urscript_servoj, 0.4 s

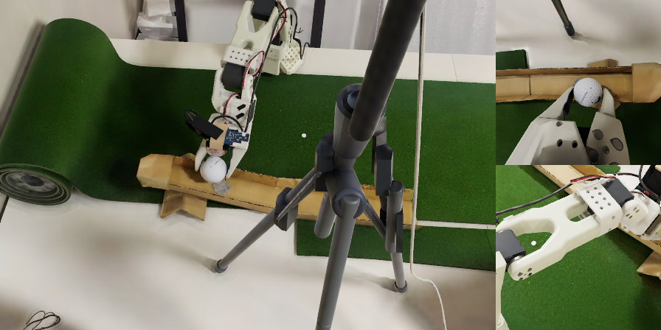R joints 14 19 -11 51 -77, 298 -77 75, 52 -10 -85, -6 -99 8, 42. Camera 698 13 752, -52 -5 -85, -10 100 0
servoj([0.2447, 0.3309, -0.1936, 0.8937, -1.3380])
rq_move(161)

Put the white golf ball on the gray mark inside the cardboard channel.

servoj([0.2442, 0.3947, -0.2022, 0.8231, -1.3479])
rq_move(255)
